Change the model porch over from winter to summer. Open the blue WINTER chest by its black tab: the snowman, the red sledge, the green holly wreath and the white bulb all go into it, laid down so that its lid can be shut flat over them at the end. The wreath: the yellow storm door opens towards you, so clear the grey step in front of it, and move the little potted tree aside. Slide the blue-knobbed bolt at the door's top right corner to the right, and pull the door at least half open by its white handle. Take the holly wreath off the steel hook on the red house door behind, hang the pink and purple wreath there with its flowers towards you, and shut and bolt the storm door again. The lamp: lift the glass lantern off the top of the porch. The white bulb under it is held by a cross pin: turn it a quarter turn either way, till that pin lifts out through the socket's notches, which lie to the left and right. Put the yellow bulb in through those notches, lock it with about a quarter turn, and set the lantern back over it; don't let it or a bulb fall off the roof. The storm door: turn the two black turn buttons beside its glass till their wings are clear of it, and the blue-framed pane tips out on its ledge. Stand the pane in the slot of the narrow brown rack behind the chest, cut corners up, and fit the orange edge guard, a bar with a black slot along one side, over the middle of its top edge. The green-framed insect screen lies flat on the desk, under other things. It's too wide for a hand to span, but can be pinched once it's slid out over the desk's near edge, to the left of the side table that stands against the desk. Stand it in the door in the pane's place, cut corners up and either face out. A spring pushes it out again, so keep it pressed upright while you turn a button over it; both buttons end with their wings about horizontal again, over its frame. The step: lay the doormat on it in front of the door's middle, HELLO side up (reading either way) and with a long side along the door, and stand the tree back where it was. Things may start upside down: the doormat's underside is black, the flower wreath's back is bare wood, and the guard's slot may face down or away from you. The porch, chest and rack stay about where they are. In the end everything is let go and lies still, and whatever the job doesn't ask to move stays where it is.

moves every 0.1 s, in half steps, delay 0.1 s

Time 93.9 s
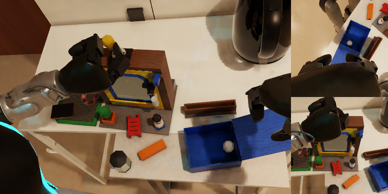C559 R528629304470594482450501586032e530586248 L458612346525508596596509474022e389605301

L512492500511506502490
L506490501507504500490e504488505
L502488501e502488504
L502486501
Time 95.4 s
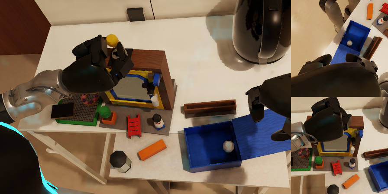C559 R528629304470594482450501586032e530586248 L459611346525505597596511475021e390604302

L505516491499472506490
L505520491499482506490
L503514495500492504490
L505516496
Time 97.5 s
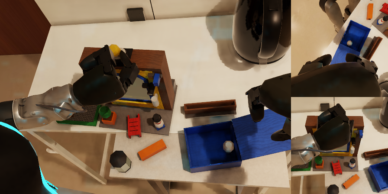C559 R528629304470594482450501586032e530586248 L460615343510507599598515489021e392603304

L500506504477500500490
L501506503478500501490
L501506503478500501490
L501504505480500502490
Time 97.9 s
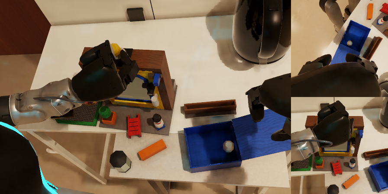C559 R528629304470594482450501586032e530586248 L459616344510519598598514488021e392599304

L501504505480500502490
L500504507477506503490
L500504512476512502490
L502504508481510501490
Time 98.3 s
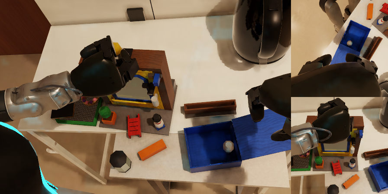C559 R528629304470594482450501586032e530586248 L460616345513531594597515482021e392597304

L502504504488504500490
L502496501
L502496501
L502496501
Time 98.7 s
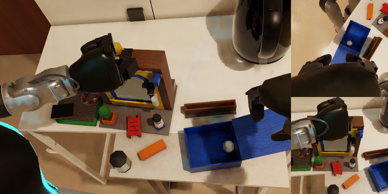C559 R528629304470594482450501586032e530586248 L460617345514535593597515480021e392596305

L502496501
L502496501
L503496499
hold
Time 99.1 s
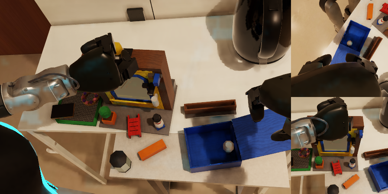C559 R528629304470594482450501586032e530586248 L460617346514536592597514480021e392596305

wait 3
L500502500
L500508500
L500506500
L500506500
L501506498
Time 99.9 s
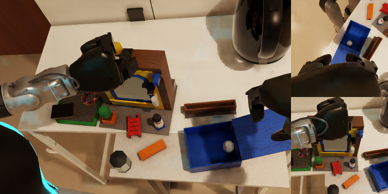C559 R528629304470594482450501586032e530586248 L460617346514536592597513480021e392596305

L501506498
L501508498
L501506498
L501506498
L501506498
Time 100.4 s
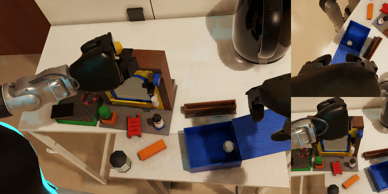C559 R528629304470594482450501586032e530586248 L460617346514535593597513480021e392597305

L499506497
L499506497
L501504498
L500504500
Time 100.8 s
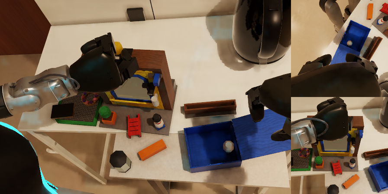C559 R528629304470594482450501586032e530586248 L460617346514535593597513480021e392597304

L498504499
L498504499
L500504500
L500504500
L498504499
L498504499
L498504499499516502490
L497502501499532502490
L497502501499540502490
L496502502497540501490
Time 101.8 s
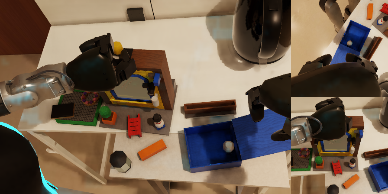C559 R528629304470594482450501586032e530586248 L459617346528534590593514466021e391596304

L494502503497540501490
L494502503497540501490
L494502503497540501490
L493502505499540502490
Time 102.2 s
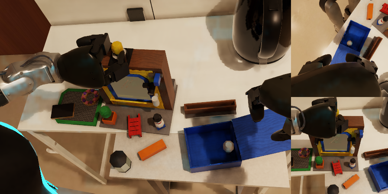C559 R528629304470594482450501586032e530586248 L459617347550534579581513443021e393595305

L493504505499540502490
L494502506499540502490
L493502508499538502490
L492502509501538503490
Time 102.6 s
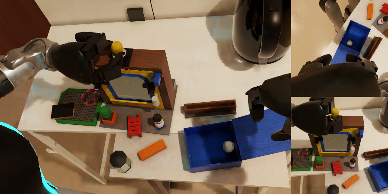C559 R528629304470594482450501586032e530586248 L458617347570534563563512423021e397596307

L493502508501522503490
L491502508501508503490
L495502504
L496502502
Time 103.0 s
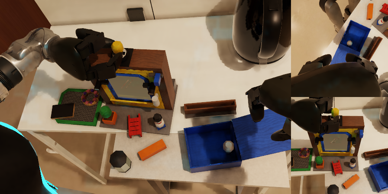C559 R528629304470594482450501586032e530586248 L458617347577533554553512416021e401596309

L496502502
L496502502
L495502504
L495502504
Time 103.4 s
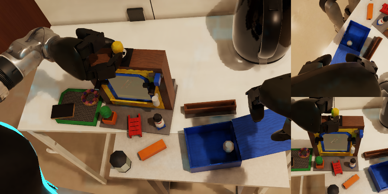C559 R528629304470594482450501586032e530586248 L458617347577534554553513416021e401596309

L496500502
hold
L497500501499498502526
L497500501499498502526
L497500501500498500517
L502500501501500498513
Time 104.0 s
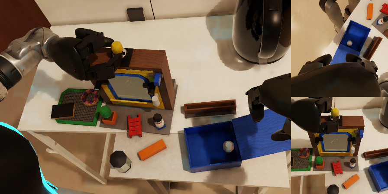C559 R528629304470594482450501586032e530586248 L457617348576536555554513417031e401596309

L503498499501500498509
L503498499501500498507
L503496499501502498506
L502496501501500498506
